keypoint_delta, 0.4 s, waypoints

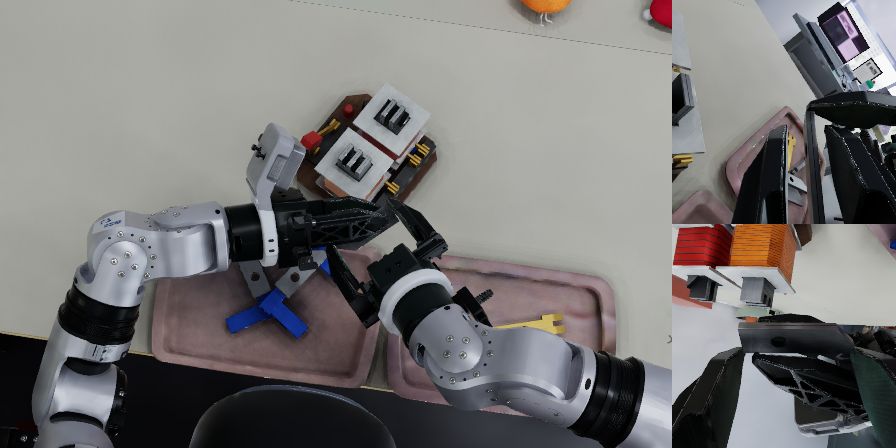R 25 776 193, -40 52 75, -82 15 -55, 60. L 33 783 206, 97 18 18, 25 -78 -57, 21. Camera 916, 0 97 25, 100 0 0

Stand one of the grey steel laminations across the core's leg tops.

R500500500468506477535494522 L503499499495515511506482487
